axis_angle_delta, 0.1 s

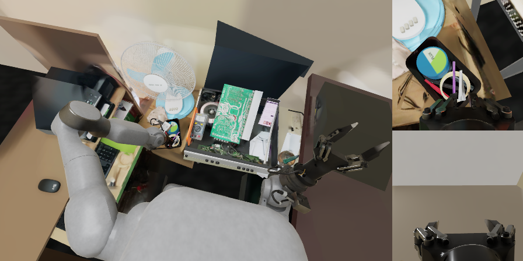R 333 -345 620, 43 -33 84, -18 -94 -28, 88. L 447 225 -124, 30 -12 -95, -36 -93 0, 20. Camera 100 -7 1028, 36 8 -93, 23 -97 0

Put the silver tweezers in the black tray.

right position: 0.0 0.0 0.0; gripper: 8.8
left position: -0.8 0.2 1.9; rotation: -0.26 -0.66 -0.70 0.1; gripper: 2.0
